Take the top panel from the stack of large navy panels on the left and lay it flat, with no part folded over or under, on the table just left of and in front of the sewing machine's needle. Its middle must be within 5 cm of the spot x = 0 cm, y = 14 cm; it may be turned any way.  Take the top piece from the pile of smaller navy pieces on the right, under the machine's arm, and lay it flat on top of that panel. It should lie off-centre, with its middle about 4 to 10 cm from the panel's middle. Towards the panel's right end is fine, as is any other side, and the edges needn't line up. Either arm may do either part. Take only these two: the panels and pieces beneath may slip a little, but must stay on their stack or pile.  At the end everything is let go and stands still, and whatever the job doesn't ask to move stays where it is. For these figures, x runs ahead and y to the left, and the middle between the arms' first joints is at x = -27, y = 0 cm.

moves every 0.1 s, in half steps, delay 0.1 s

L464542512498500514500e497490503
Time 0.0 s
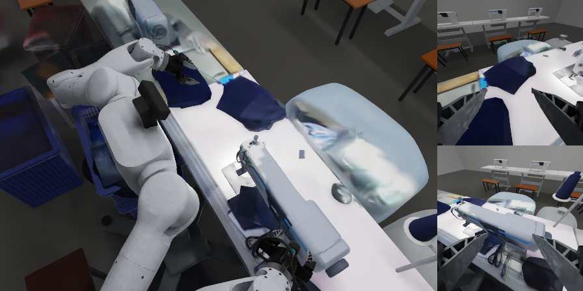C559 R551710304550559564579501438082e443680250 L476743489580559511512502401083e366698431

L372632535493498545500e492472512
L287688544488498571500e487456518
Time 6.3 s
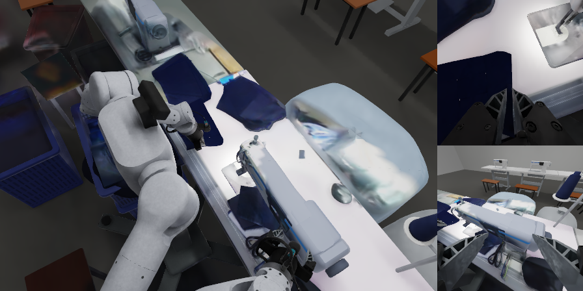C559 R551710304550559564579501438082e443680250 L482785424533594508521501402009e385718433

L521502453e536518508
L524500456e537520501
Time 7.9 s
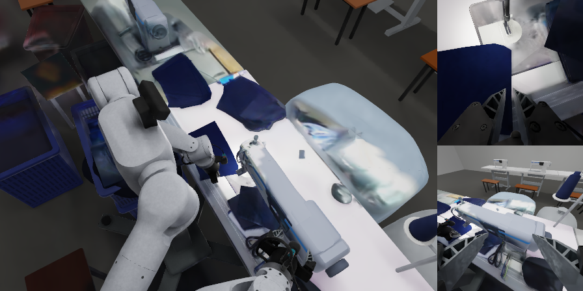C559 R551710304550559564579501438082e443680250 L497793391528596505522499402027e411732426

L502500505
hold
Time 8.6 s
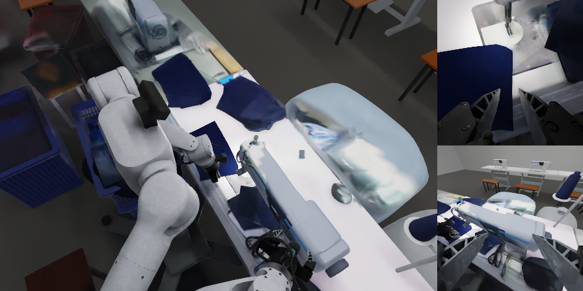C559 R551710304550559564579501438082e443680250 L497789392528596507522501402039e412732426

L504486491e509496513
Le509496515
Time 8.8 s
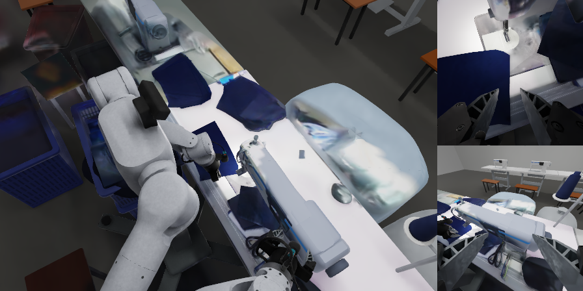C559 R551710304550559564579501438082e443680250 L497787391528596506521500402039e413732427

hold
hold
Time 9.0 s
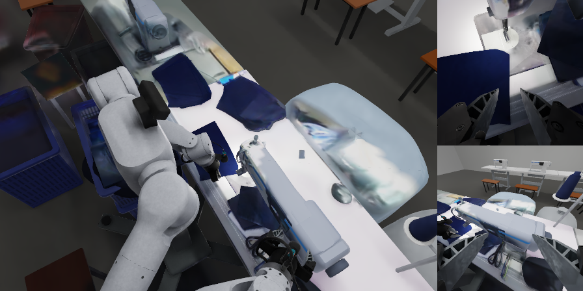C559 R551710304550559564579501438082e443680250 L497787391529596506521500402039e413731428

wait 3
L503498493486492498500
L506494487472486494500
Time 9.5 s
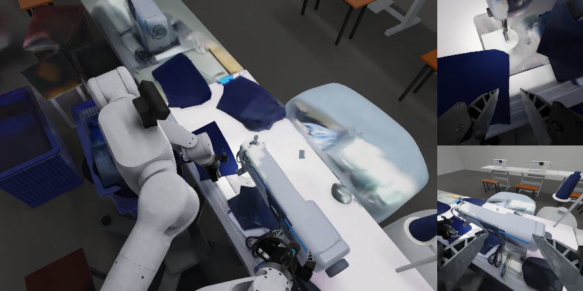C559 R551710304550559564579501438082e443680250 L498787389529596502522495403039e412731428

L506494492470484493505
L504494491470486493505e477480531
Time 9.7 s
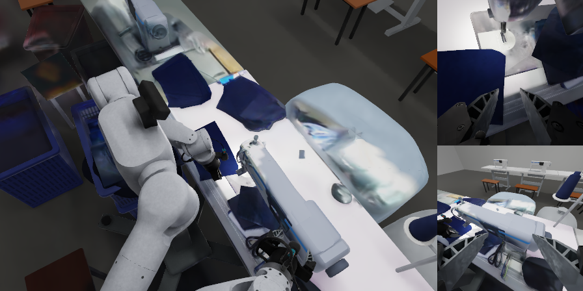C559 R551710304550559564579501438082e443680250 L499786388532594493528483405041e410730430

L505494489470486493505e477480531
L507494494470486493500
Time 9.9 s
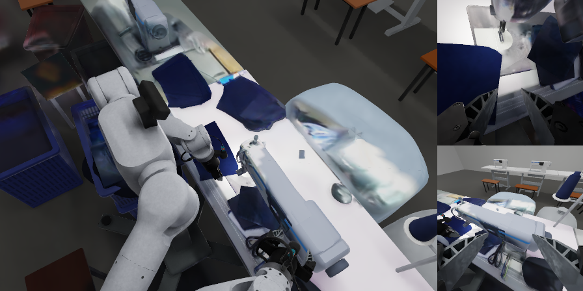C559 R551710304550559564579501438082e443680250 L500785386536592483532471410044e407728433

L504494491468484492500
L503496493470484493500
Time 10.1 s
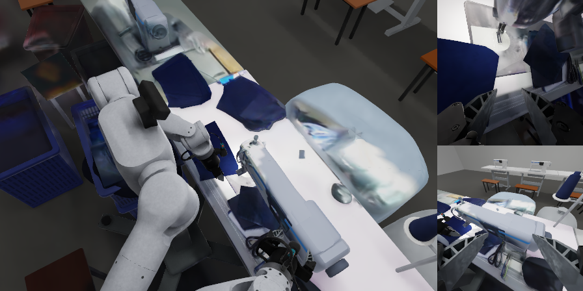C559 R551710304550559564579501438082e443680250 L501784385539589476534462414045e405727434

L502498490469486495505
L504498491469486495505
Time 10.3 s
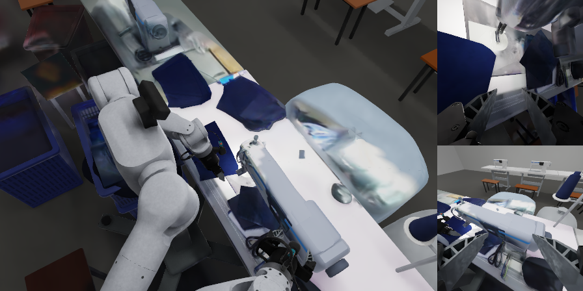C559 R551710304550559564579501438082e443680250 L501783383543584468537451421046e402725435

L503498493469484495505
L501498492469484495500
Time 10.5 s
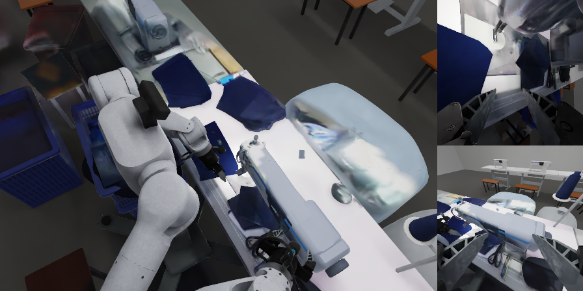C559 R551710304550559564579501438082e443680250 L502782381547579460540441430050e399724435

L501500492474486495500
L501502494477488496500
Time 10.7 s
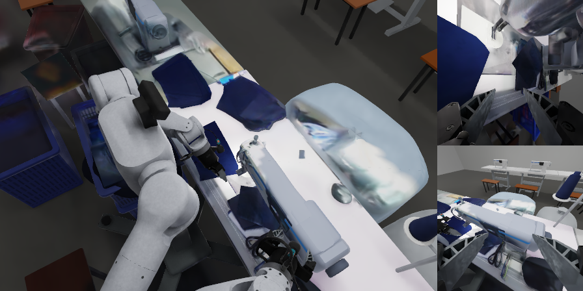C559 R551710304550559564579501438082e443680250 L503781380551573454541433439051e397723435

L501500494479490497500
L502500496482490496500
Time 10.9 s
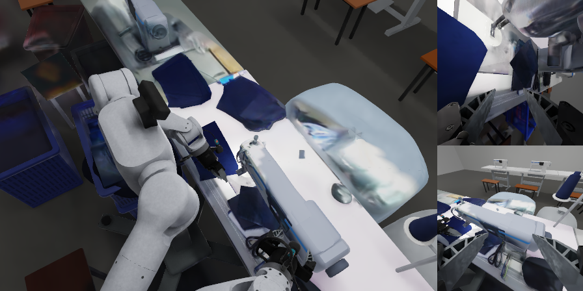C559 R551710304550559564579501438082e443680250 L504781379555567450543426448051e395723434

L502500495480490495500e482502481
L501502494479490497500e483504479
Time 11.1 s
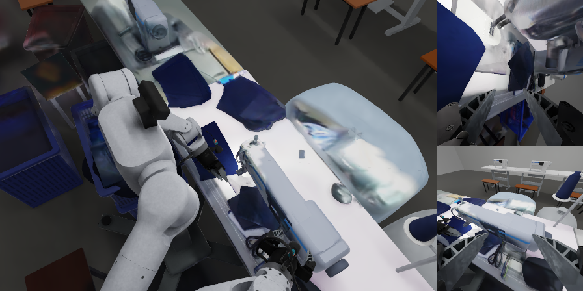C559 R551710304550559564579501438082e443680250 L504780378558562447542421455051e393723432

L500502496487494499500
hold
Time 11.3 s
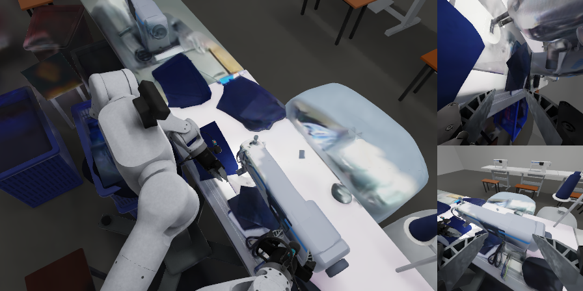C559 R551710304550559564579501438082e443680250 L504780377560559445543419460051e392723431

hold
hold
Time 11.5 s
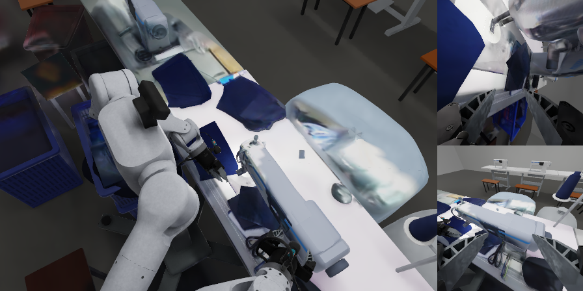C559 R551710304550559564579501438082e443680250 L504780377560558445543419460051e392723431

hold
L515510496509496491500
L531518490517492481500
L533518480518490480500
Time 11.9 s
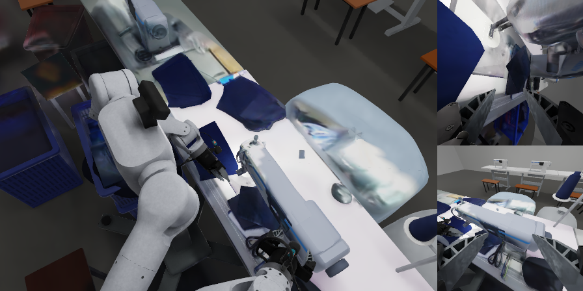C559 R551710304550559564579501438082e443680250 L508782378566558452538419456051e392724428

L535518481518490480500
L535518481518492480500
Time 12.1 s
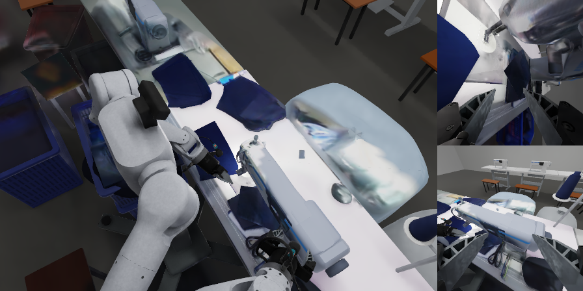C559 R551710304550559564579501438082e443680250 L512784376572555459534420451051e393726425

L534520483518492480500
L536518483518492480500
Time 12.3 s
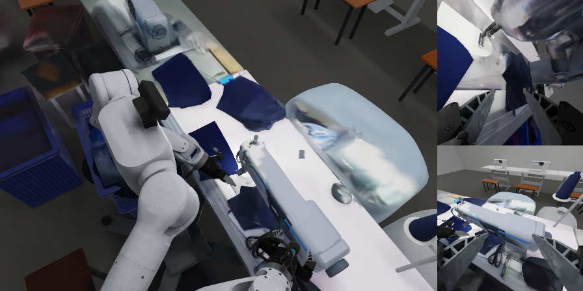C559 R551710304550559564579501438082e443680250 L515786375578552465529421446051e394728422

L537518482518492480500
L532510484510494487500
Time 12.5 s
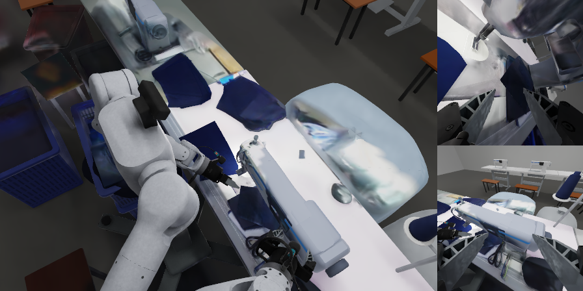C559 R551710304550559564579501438082e443680250 L519787374583548471525423441051e396730419

L524506485
L526500492
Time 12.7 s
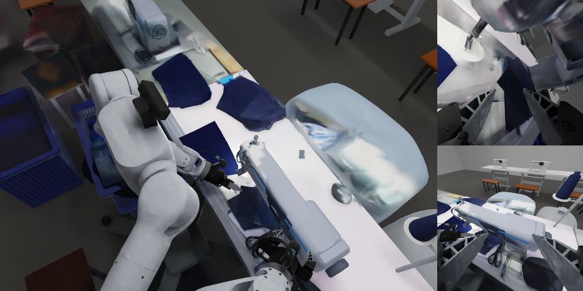C559 R551710304550559564579501438082e443680250 L521788372584547472524423441051e398731417

L526498492
L518498495
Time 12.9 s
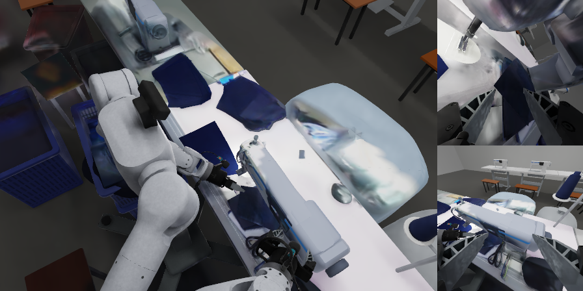C559 R551710304550559564579501438082e443680250 L523788372584547473524423441051e400732416

L510498498
L504488500496500498500
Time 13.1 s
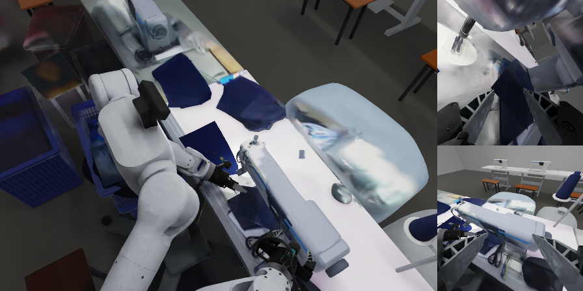C559 R551710304550559564579501438082e443680250 L525788371584547473524423441051e401732416

L503474499493498497500
L502484505489496495482e489498491
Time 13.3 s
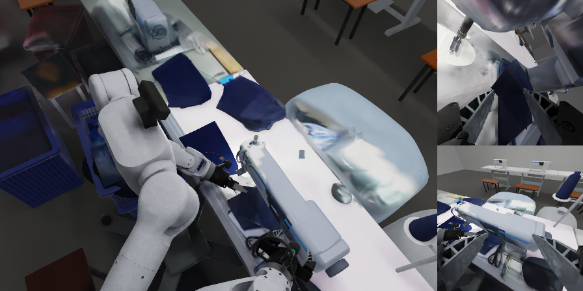C559 R551710304550559564579501438082e443680250 L525786371584546472524422443051e401732416

L499502508487496494482e490500489
L497502512485494495475
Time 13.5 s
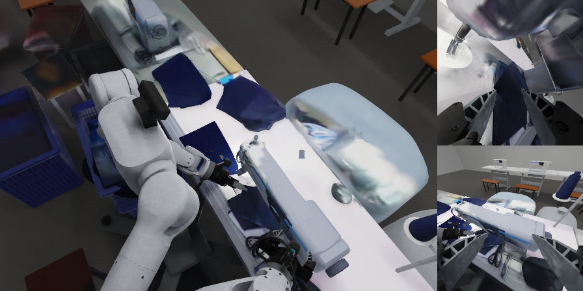C559 R551710304550559564579501438082e443680250 L526785372586542471522418447035e400732415

L500492509481492494484
L501486507477492492485
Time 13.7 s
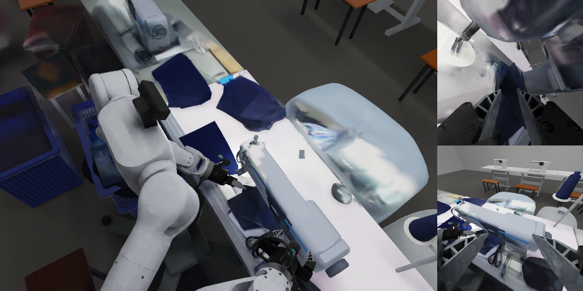C559 R551710304550559564579501438082e443680250 L526784372587539470521415452024e399732414

L498490504475492493491
L501490503477490492492
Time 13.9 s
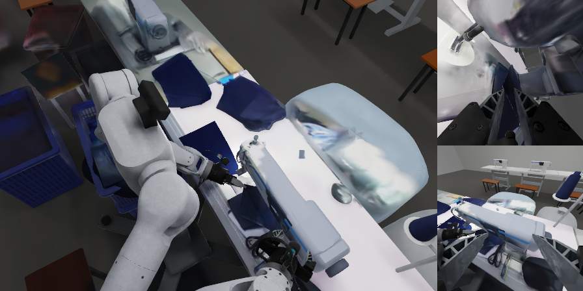C559 R551710304550559564579501438082e443680250 L526782373590532469519409463014e398732413

L501490503477490492500
L500488500479492493500
